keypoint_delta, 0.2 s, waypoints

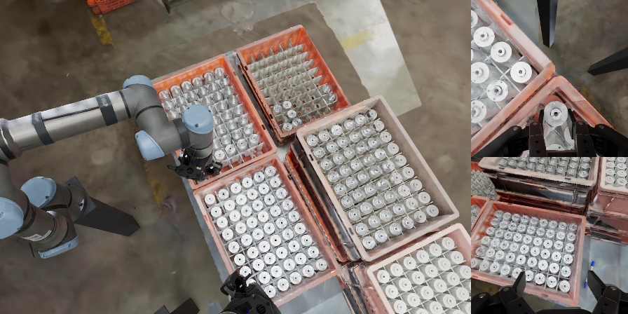R 60 845 -66, 39 85 34, 63 2 -77, 88. L -113 1048 276, -7 98 -20, -96 -1 30, 35. Camera 1265, 0 95 30, 100 0 0

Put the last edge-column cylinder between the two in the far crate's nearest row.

L499435500535501490469500510
